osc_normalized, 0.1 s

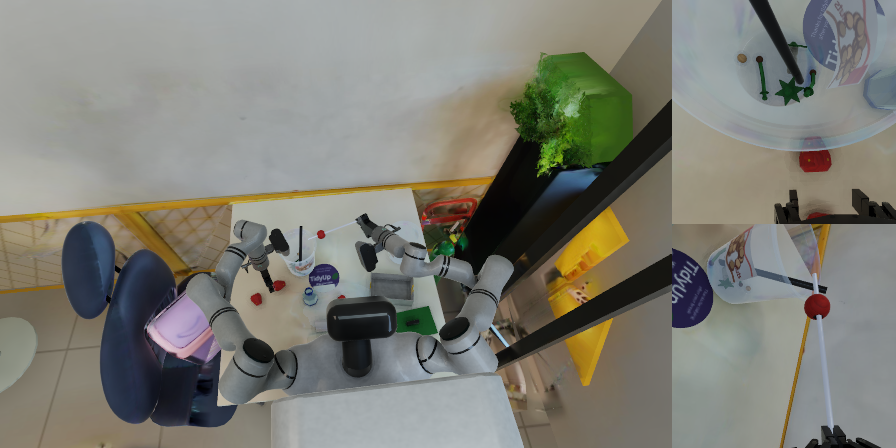R 497 -74 221, 75 36 -55, 49 25 83, 5. L 362 271 74, -10 1 -100, -92 -39 9, 59. Camera -148 41 1277, 52 -3 -85, -9 -100 -2

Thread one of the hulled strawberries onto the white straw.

[0.000, 0.000, 0.000, 0.000, 0.000, 0.000, 1.00, 0.011, -0.019, -0.009, -0.009, -0.005, -0.001, -0.86]
